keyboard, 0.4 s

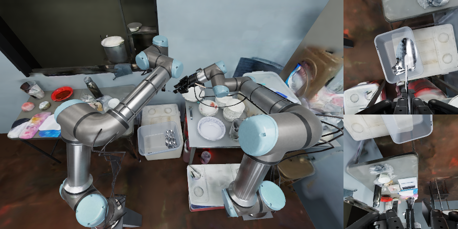R 17 635 717, -82 57 8, -11 0 -99, 42. L -62 639 722, -1 100 0, 10 0 99, 5. Camera 971, -1 78 62, 100 1 0

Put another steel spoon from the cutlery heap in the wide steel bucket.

R> a3 f2 L> x5
